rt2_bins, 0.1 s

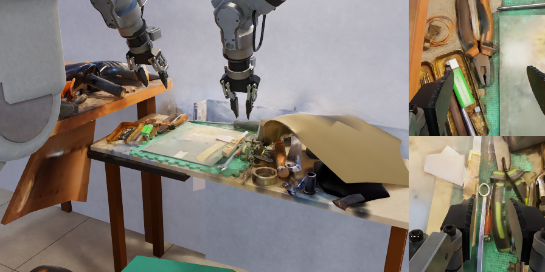R 578 -146 103, 34 6 -94, 14 -99 -1, 28. L 573 108 150, 46 -1 -89, 6 -100 4, 56. Camera -412 -573 474, 82 44 -37, 48 -88 0

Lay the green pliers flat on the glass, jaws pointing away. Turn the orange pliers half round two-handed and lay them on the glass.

0 128 126 128 128 128 127 184 132 130 126 128 128 129 115
